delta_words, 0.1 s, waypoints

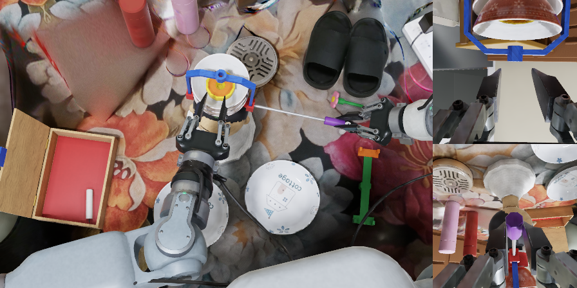R 255 1160 297, -69 71 15, -21 1 -98, 16. L -3 992 297, 20 35 91, -98 3 20, 31. Camera 1436, 0 98 21, 100 0 0

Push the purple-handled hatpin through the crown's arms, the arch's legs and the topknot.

R left 8 tipaway 0 close 16 L up 1 tipaway 0 open 2
